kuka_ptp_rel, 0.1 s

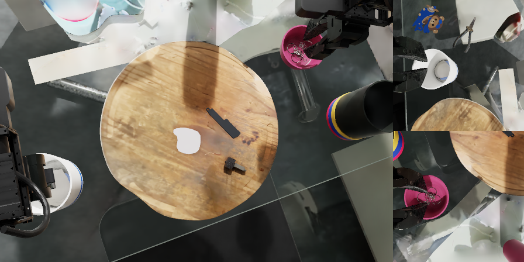R joints -71 -53 113 -94 -47 41 15, 365 -299 57, 5 9 -99, 93 -37 1, 22. L joints -25 73 -49 -123 135 48 76, 251 293 198, 1 10 -100, -11 -99 -10, 14. Camera 203 141 867, 7 -18 -98, -32 -94 15

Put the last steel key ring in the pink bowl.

R: PTP_REL {A1 0.42, A2 0.28, A3 -0.11, A4 0.40, A5 -0.28, A6 0.14, A7 -0.31}
R: GRIP(34.6)
L: GRIP(13.7)
